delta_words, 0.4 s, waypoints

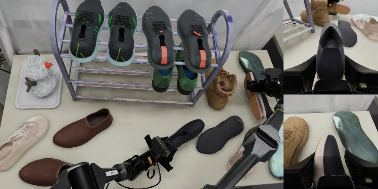R 628 946 550, -10 72 69, 99 4 10, 61. L 202 975 245, 75 39 53, 57 0 -82, 55. Camera 1046, 8 90 44, 100 -9 0

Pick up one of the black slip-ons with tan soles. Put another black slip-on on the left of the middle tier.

R right 3 up 34 near 4 tipaway 0 close 41 L left 1 up 37 away 3 tipaway 1 ccw 1 tipright 2 close 41
